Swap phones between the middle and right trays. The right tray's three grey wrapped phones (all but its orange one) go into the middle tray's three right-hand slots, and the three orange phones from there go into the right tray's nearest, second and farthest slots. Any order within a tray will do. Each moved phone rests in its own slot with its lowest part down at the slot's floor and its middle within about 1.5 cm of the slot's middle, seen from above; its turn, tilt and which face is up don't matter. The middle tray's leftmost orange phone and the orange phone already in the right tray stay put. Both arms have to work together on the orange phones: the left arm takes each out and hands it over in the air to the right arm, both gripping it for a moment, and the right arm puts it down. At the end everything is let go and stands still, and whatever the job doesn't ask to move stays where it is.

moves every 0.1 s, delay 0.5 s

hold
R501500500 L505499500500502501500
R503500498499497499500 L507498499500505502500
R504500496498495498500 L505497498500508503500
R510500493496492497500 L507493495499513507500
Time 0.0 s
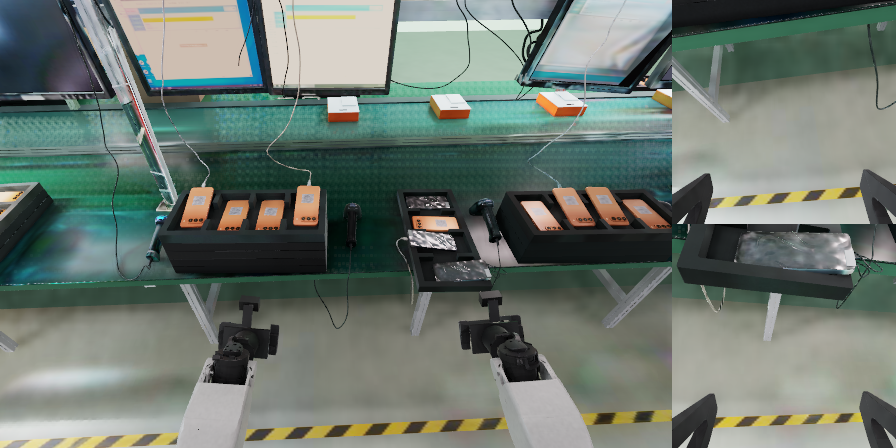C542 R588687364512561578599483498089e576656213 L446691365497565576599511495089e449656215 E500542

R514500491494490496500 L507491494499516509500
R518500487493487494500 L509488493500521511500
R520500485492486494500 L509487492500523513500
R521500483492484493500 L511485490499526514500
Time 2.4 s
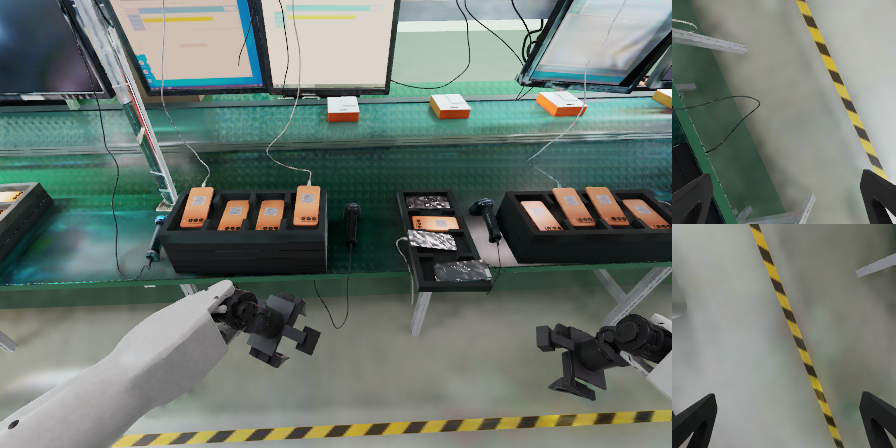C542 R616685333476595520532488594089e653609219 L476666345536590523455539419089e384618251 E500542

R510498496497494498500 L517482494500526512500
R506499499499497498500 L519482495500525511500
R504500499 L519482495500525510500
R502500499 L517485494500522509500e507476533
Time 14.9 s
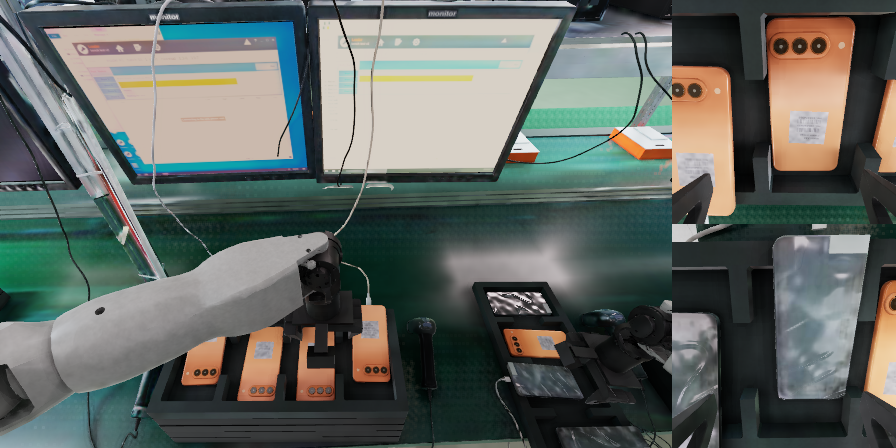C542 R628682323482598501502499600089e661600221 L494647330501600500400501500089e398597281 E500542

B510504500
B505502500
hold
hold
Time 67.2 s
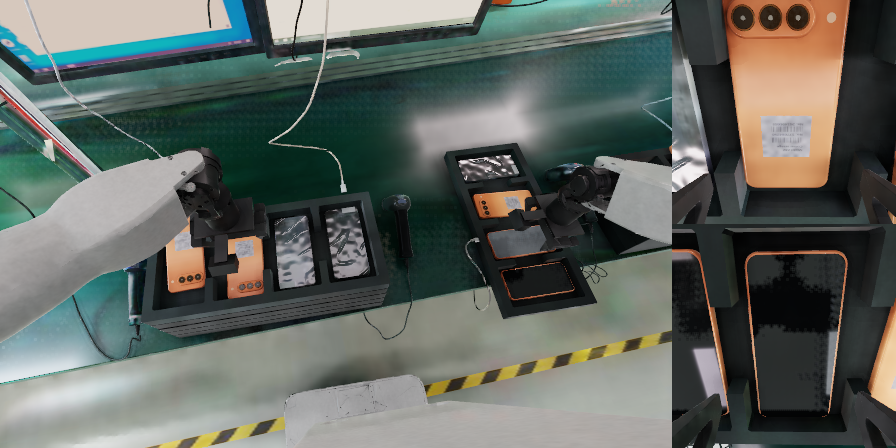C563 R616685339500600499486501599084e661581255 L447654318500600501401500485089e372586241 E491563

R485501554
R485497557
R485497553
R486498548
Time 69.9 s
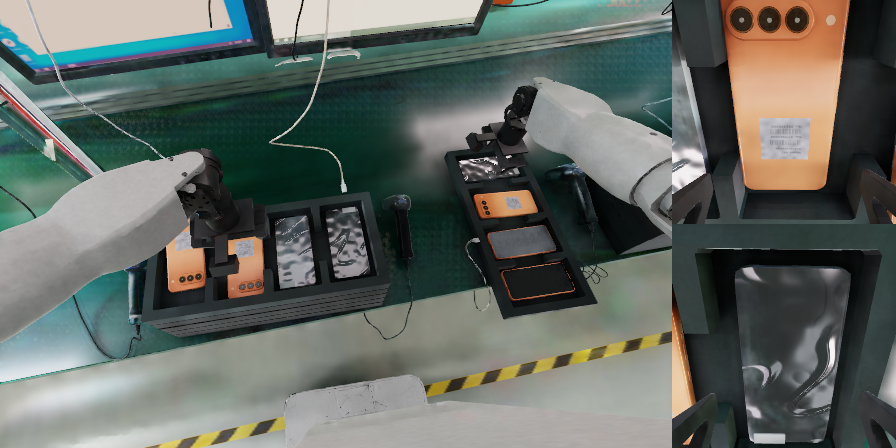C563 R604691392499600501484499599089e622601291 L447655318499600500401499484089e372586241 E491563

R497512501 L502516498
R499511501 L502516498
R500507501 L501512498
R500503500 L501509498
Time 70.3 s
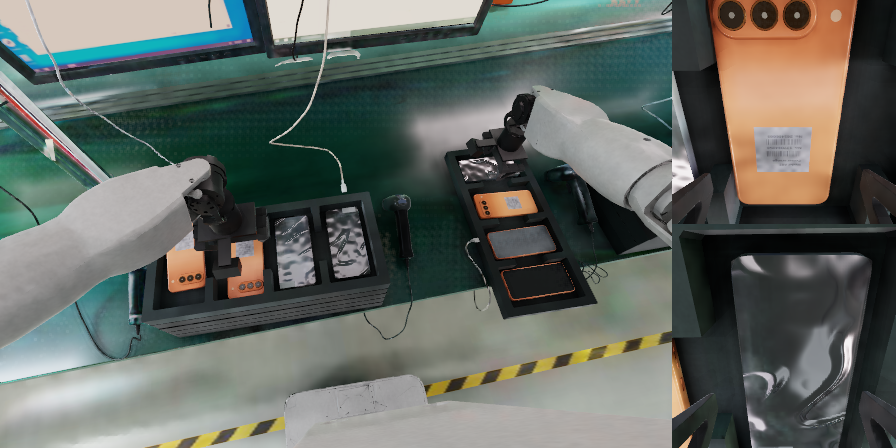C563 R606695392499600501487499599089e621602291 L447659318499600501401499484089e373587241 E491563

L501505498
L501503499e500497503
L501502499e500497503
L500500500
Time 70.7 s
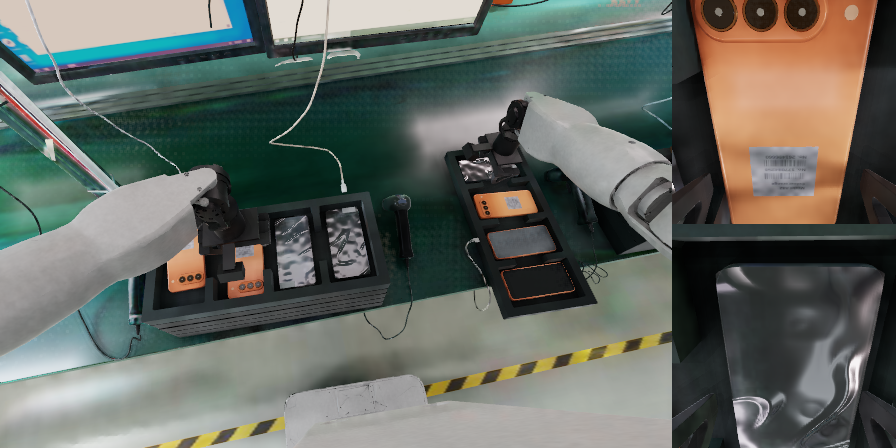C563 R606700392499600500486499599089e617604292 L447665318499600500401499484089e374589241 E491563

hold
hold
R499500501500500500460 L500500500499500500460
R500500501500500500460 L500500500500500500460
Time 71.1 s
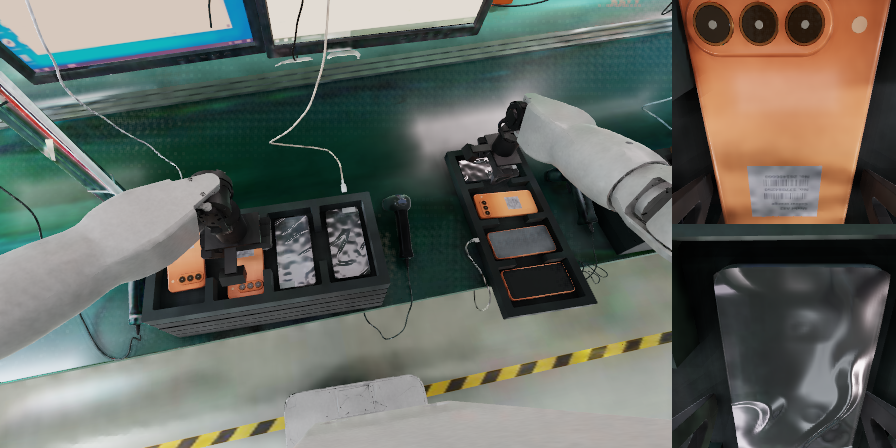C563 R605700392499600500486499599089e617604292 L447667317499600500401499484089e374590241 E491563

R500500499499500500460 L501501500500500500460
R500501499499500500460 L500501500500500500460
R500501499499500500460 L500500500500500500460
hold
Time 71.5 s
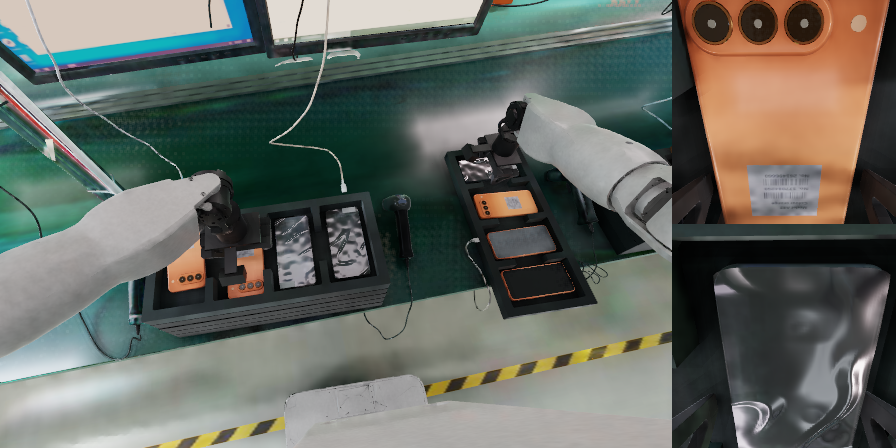C563 R605700393499600502486498599075e616604292 L447667317499600500401499484076e374589241 E491563

hold
hold
R500499498 L500500501
R499499497 L499500501
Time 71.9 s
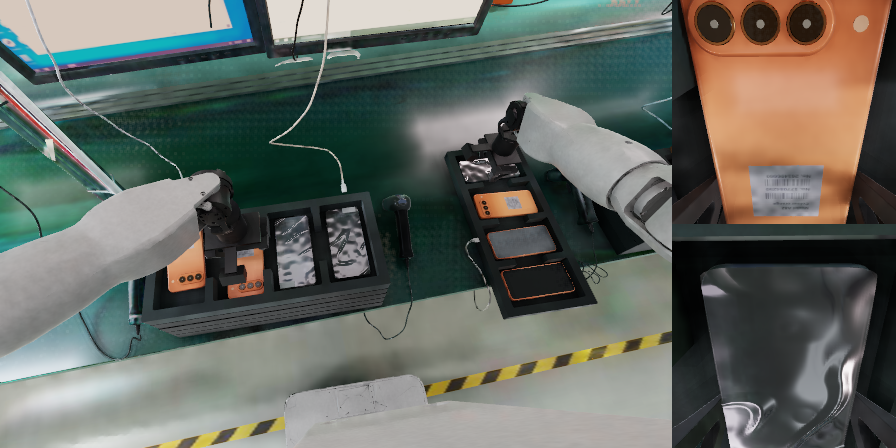C563 R605700393499600501486499599075e616604292 L447667317499600500401499484075e374589241 E491563

R499494497 L497495502
R498490499 L495492504
R500480501 L496482503
R503473502 L497475503
R502467503 L497468504
R502466503 L496466503501499499490
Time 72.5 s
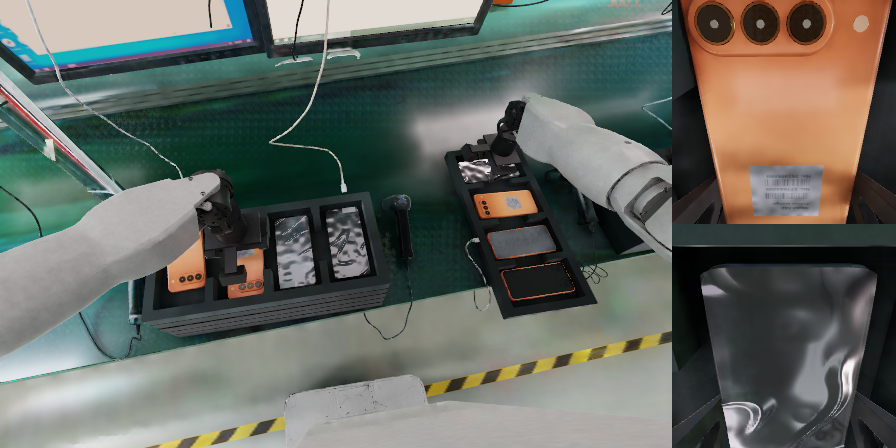C563 R604700391499600499485500599075e617604292 L447667317499600499401499484075e374589241 E491563

R497470498502498500490 L492470498498496494490
R491474494502496501490 L487474494495493490490
R482476482501492501490 L477477489491488486490
R477477474501490501490 L471478486489484482490
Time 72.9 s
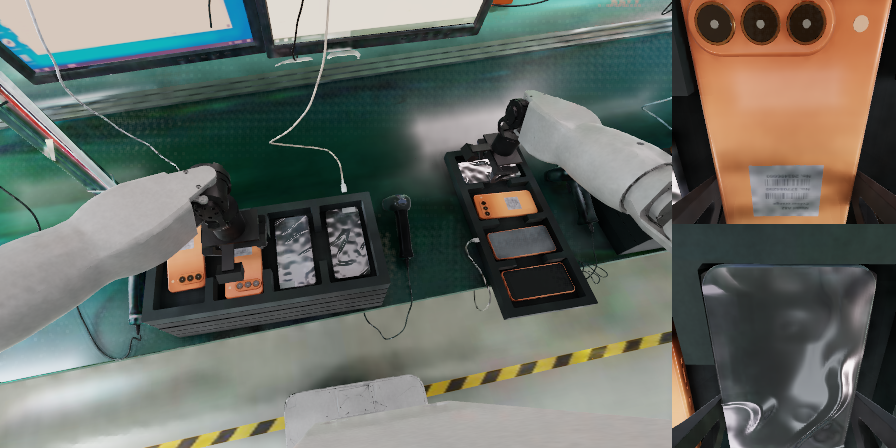C563 R603694389499600498484502599076e623602290 L447660317499600498401499484075e373586241 E491563

R469475465501486501490 L466478485488481479490
R466473459500485500490 L462478483487481478490
R463471455500483500490 L464479481486481478490
R461470456500483501490 L465481480486481478490
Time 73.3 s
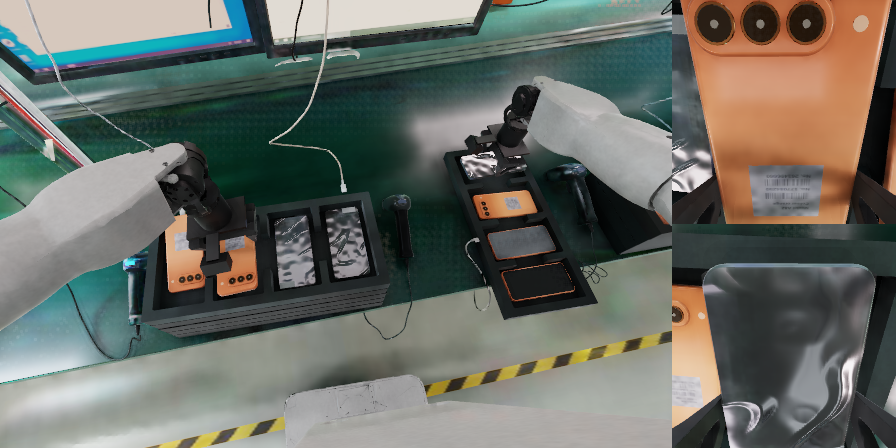C563 R600684386499600498479501598075e629598287 L446651314511599492403509478075e369581237 E491563

R461468456501483502490 L467480481486481477490
R461468456501483501490 L467480480486481477490
R461467457501483501490e509495492 L467481480486481477490
R460468457500482502490e505496496 L467481480486481478490
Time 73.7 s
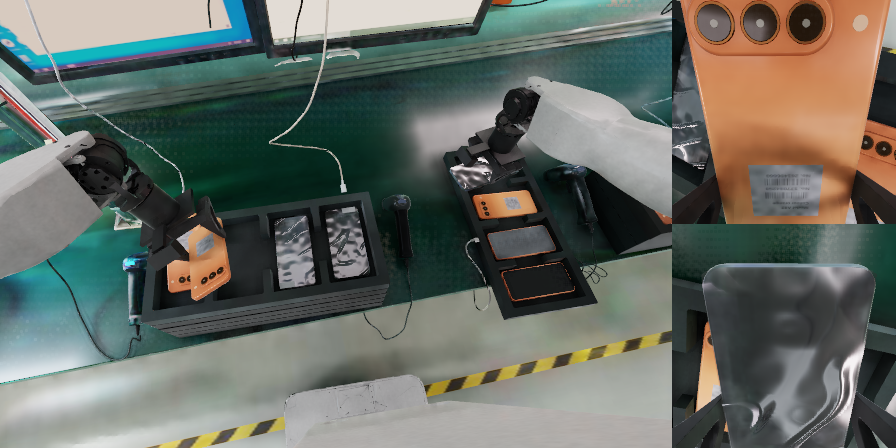C563 R585673369498600497457502590075e640594280 L433641307548586480421532448075e362572223 E491563

R457469459501482503490 L471483483488484481490
R456472458500483502490 L474486486490486484490
R453474464500484502490 L484490491493490489490
R450475471501484502490 L490493496496494493490
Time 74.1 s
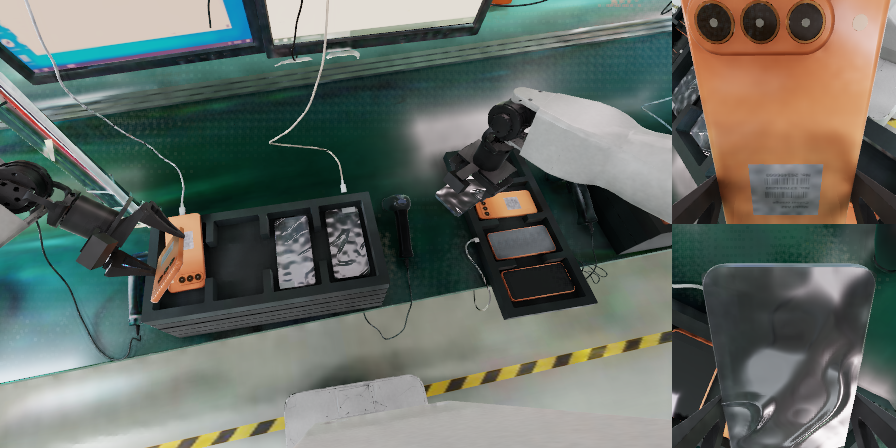C563 R570662350499600494437504577075e645591276 L423632300578560481450541424075e358565210 E491563

R441482477502484503490 L496497498499498497490
R435487480501485503490e466505533 L499497501
R431492486501486503490e457504539 L500498501
R426490491501486502490 L501498501
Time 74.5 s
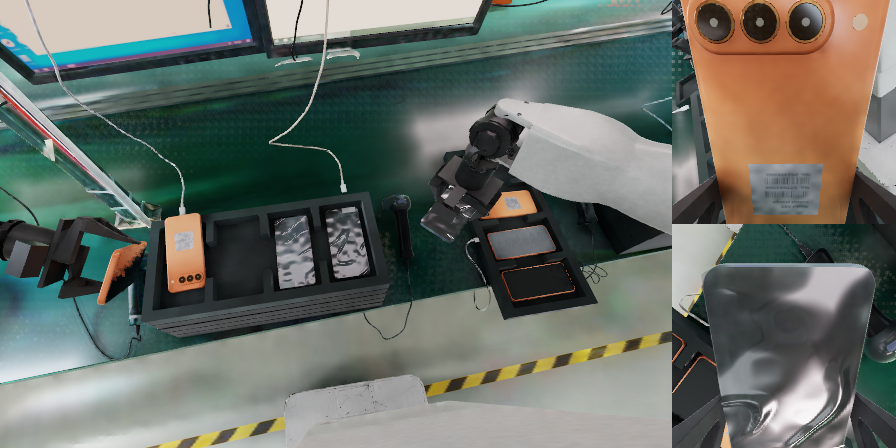C563 R555652332500600491421505561075e644591278 L412627293592538491476536410075e357561201 E491563

R421489495502486503490e441505542 L501498501
R418494493501485503490e436502541 L501498501
R416496490500485503490e431499540 L500498501
R413494490500484503490e426496538
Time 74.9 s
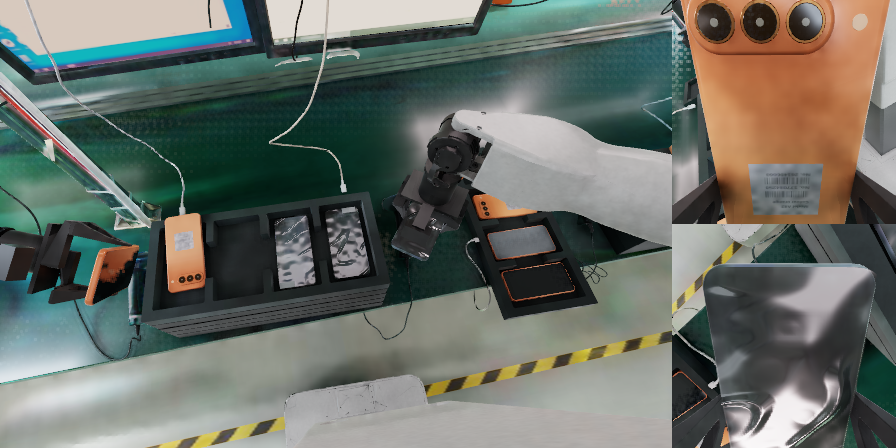C563 R534650322501600490410505543075e633594286 L412626293593536491478536409075e357560200 E491563

R409492490501484503490e421493536
R406493489501483503490e415490533
R402494487500482503490e410487530
R398494486500481503490e404485526
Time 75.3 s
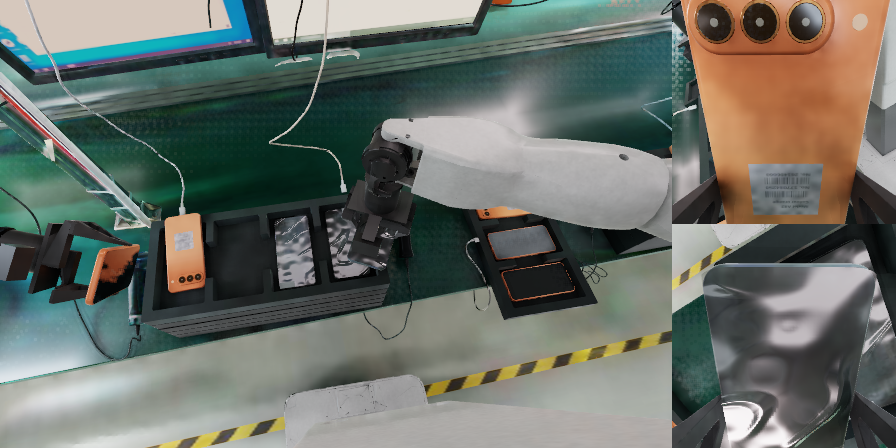C563 R510649319501599490404504528075e615595299 L412626293593535491478536409075e357560200 E491563

R398494485500481503490e403483521
R398494485500481503490e401482515
R406495485500483503490e409482510
R414496486500485503490e416483505
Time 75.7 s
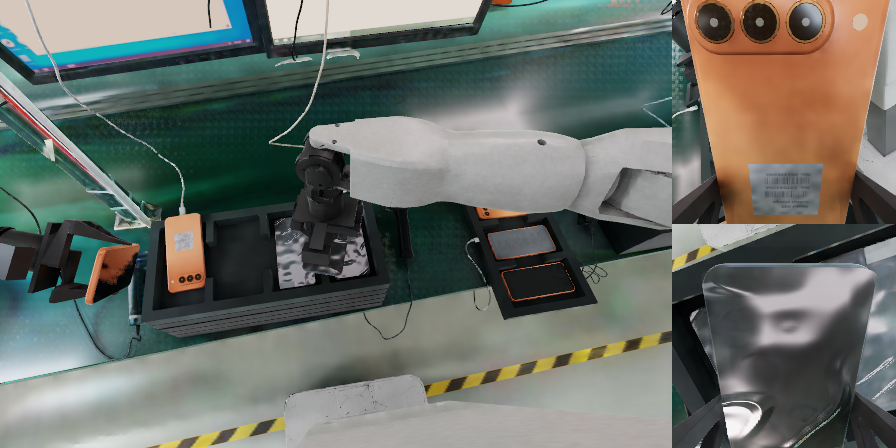C563 R487649316502599489401503513075e593594308 L412626293593535492478536409075e357560200 E491563

R432501488500488502490e434488501
R449506491501491502490e451493498
R470510494501495502490e473499497
R488511496
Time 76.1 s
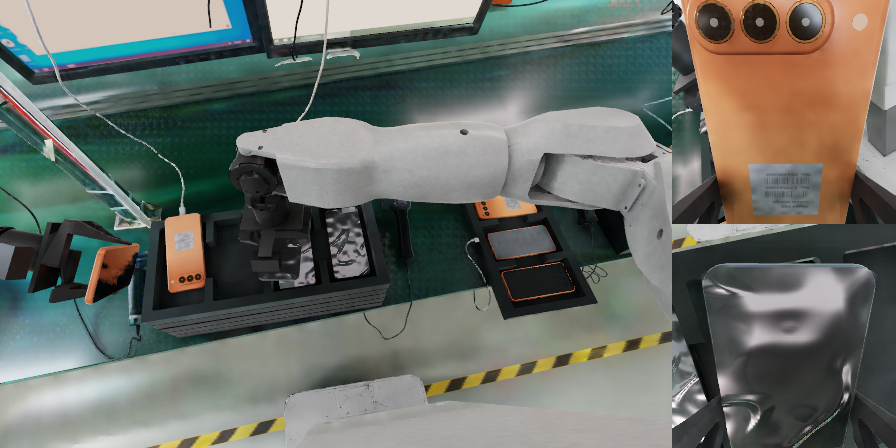C563 R465649313502599489400502497075e571591313 L412626293593535492478536409075e357560200 E491563

R499509501
R500506505
R498501502
R497499500
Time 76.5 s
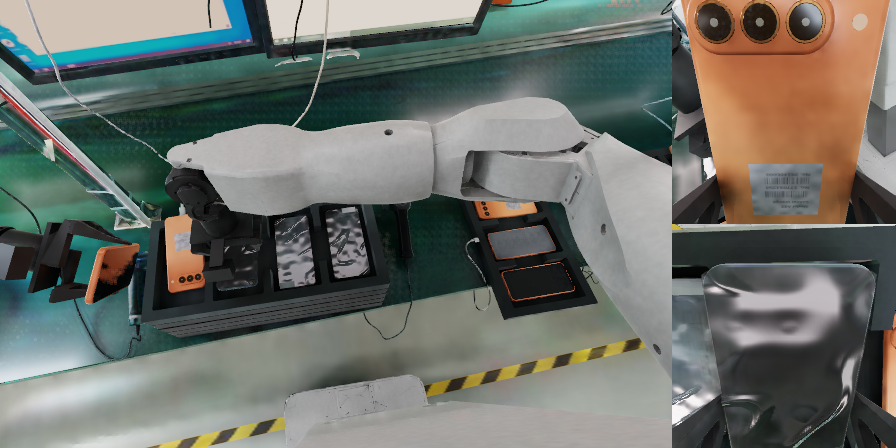C563 R445652308502599489401500485075e554589313 L412626293593535492478536409075e357560200 E491563

R497499500
R497499499
R498499500
R498499500
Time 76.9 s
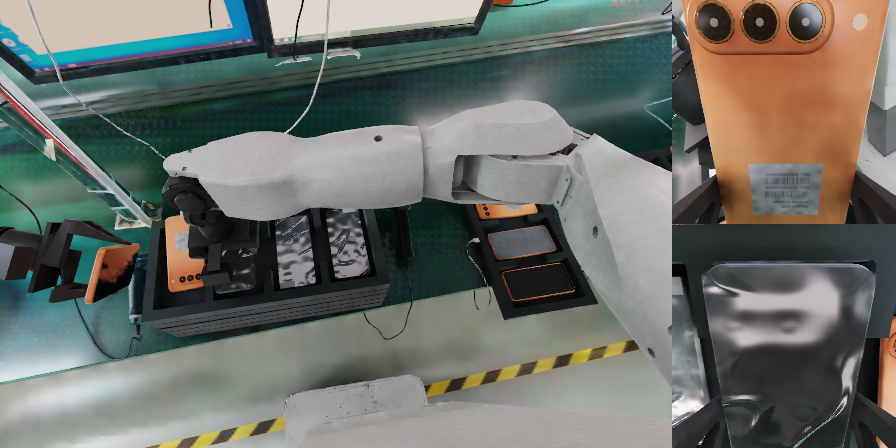C563 R447654311503599490401502485075e553589313 L412626293593535492478536409075e357560200 E491563

hold
R498501498499500500490
R499503496498499500490
R499508498
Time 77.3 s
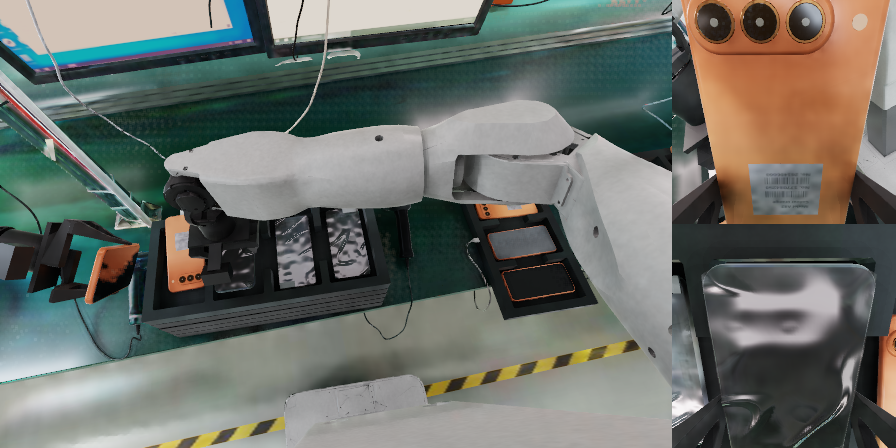C563 R446654311502599490401501486075e553589313 L412626293593535492478536409075e357560200 E491563

R499513499
R499515502
R500515504
R499514504501500500490e499513493
R500514503503500500490e500514493
R500516498505500501490
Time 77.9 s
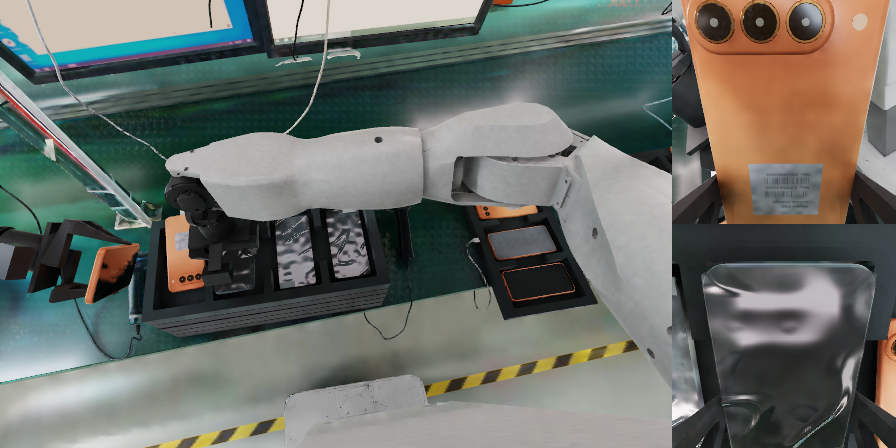C563 R446656310501599489401500485075e553590312 L412626293593535492478536409075e357560200 E491563

R501516497507500501490
R500511498506501501490
R500506498503501500490e501512493
R500503499e501511494
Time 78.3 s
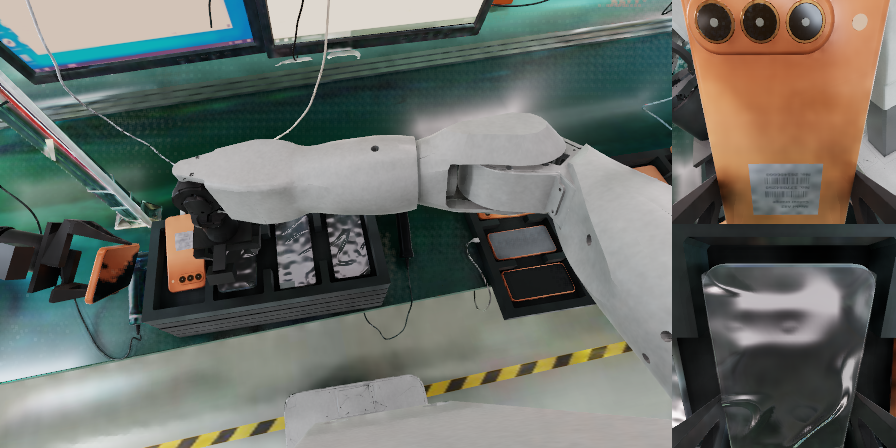C563 R445661313501600491401499485075e552593311 L412626293593535492478536409075e357560200 E491563

hold
R501503498
hold
hold
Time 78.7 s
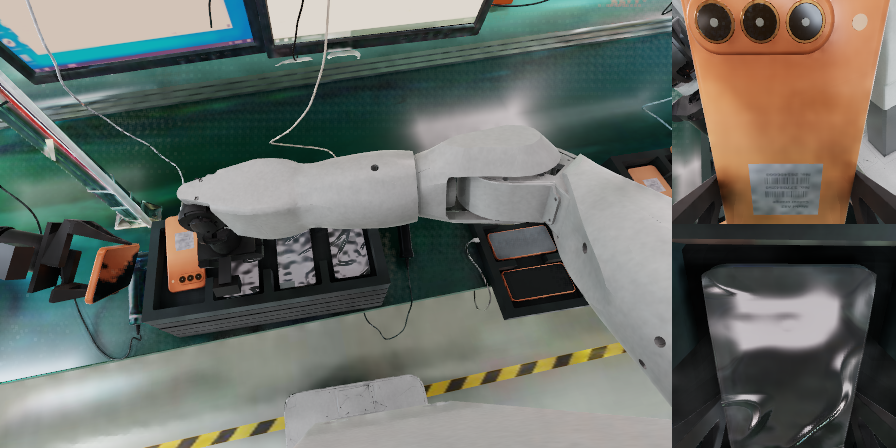C563 R445666312500600499401500484075e553596309 L412626293593535492478536409075e357560200 E491563

hold
hold
hold
R501500500500500500515
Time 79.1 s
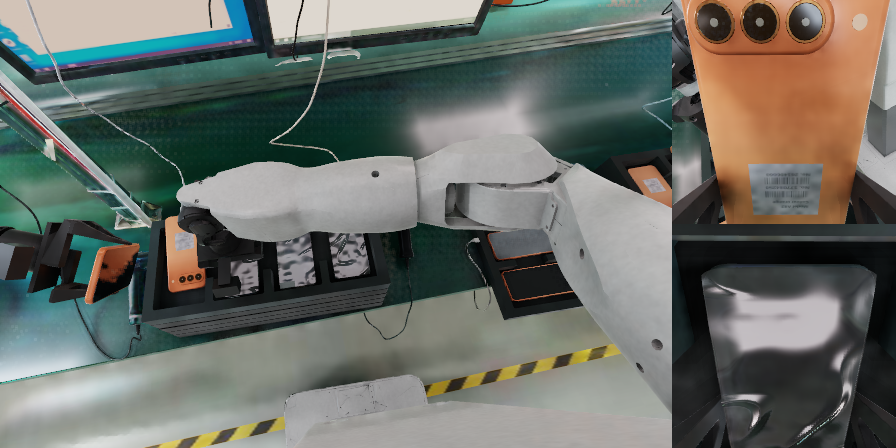C563 R445666312500600499401500484075e553598308 L412626293593535492478536409075e357560200 E491563

R501500500500500500515
R500500500500500500514
hold
R500496500e501505497
R500493500e502504498
R500480499
R501471498
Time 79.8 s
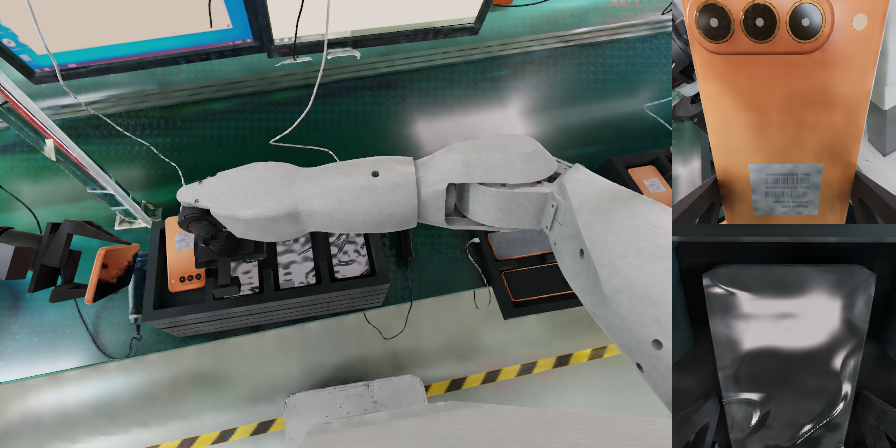C563 R445667312500600499401500484089e553598308 L412626293593535492478536409075e357560200 E491563

R501466500
R500465504500502502500
R505476502497504504500
R509487500494506506500e521490509 L501500500
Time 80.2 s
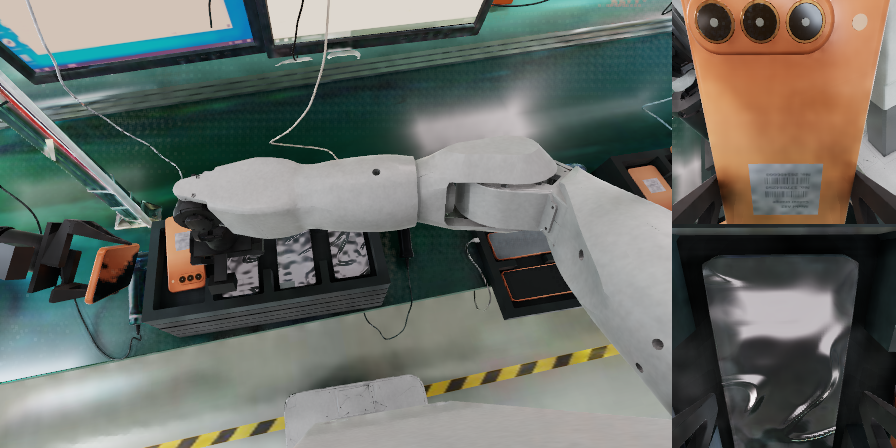C563 R445663311500600498401500484089e553598308 L412626293593535492478536409075e357560200 E491563

R516491500489511510500e536495507 L505500501499499499490
R521488501486514512500 L510500502499498498490
R525482503482518516500 L523500504497497496490
R528484499479519517500 L533501504496496494490
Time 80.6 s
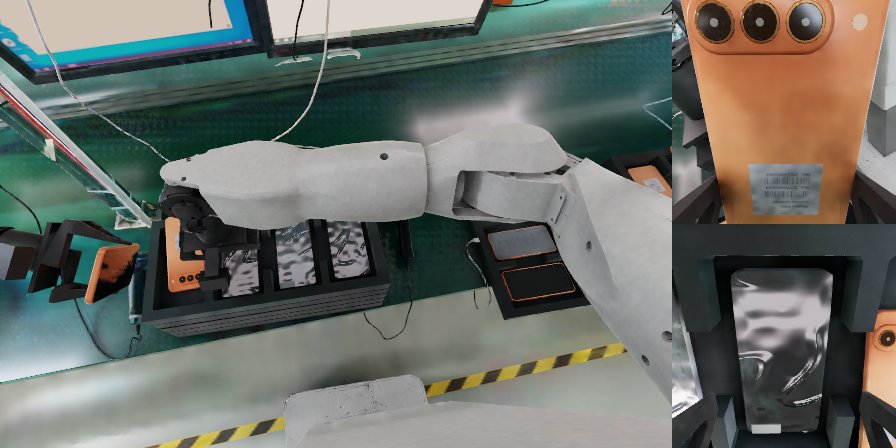C563 R444650310497600496401496485089e556595310 L412626293593535492478536409075e357560200 E491563

R532491492477519517500 L543501504495496492490
R524498494485513510500 L530501501497498495490
R524494495485514511500 L533501502496498495490
R522485492480517516500 L541501505495495493490
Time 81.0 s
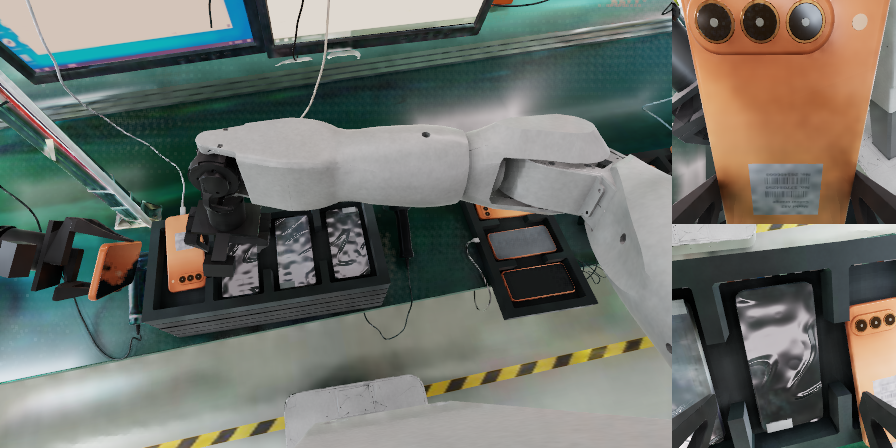C563 R449641311476595480403477505089e570596310 L415625295594533495482536408075e357561200 E491563

R524478494478519520500 L550499507495494491490
R524500497486513509500 L534501501497498494490e503515505
R523503494486512508500 L534501501497498494490e504517505
R512495493489508508500 L521503500497498497490
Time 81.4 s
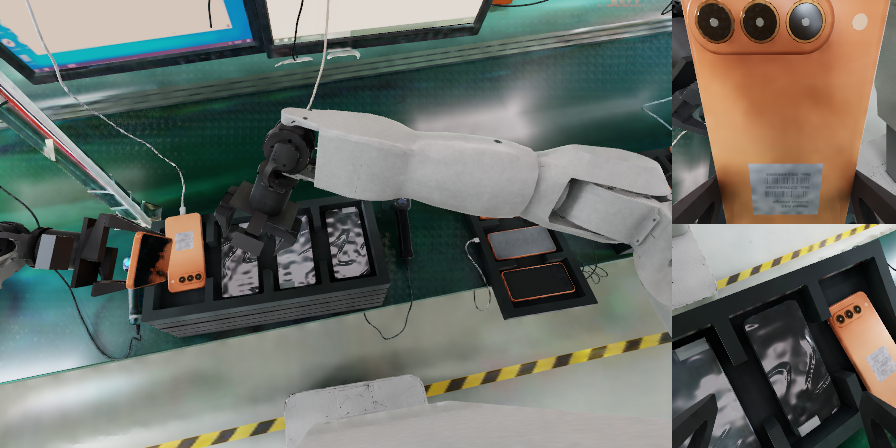C563 R459638308454581465412465532089e591604303 L429625297597524498490532406075e358563202 E491563

R514487495488510511500 L532505500495496494490
R513497496490508508500 L524503499497499496490
R517492497487511511500 L534500503497498494490
R514497494489508508500 L523500502498498496490
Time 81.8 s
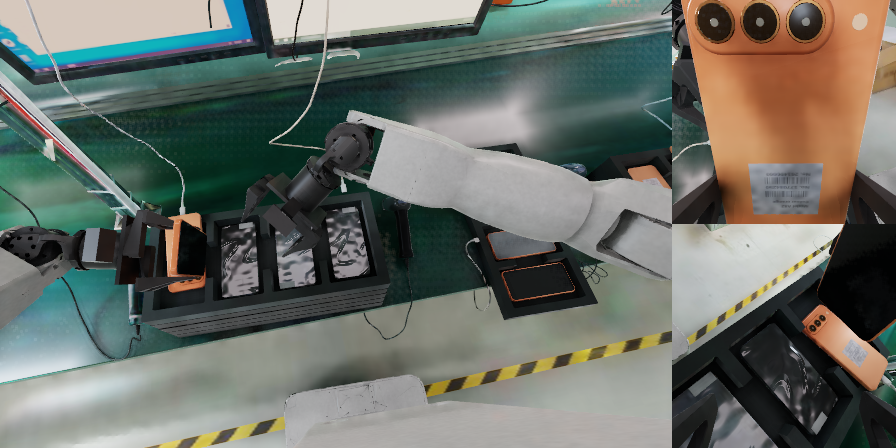C563 R466632307431560460430459559089e605611293 L443623300599515504499529404075e358567205 E491563

R515493492487510510500 L532499503497497494490
R513495495490509508500 L522500500497499497490
R515489496488511511500 L525500501497498496490
R512496494490507507500 L516500500499499497490e504512501
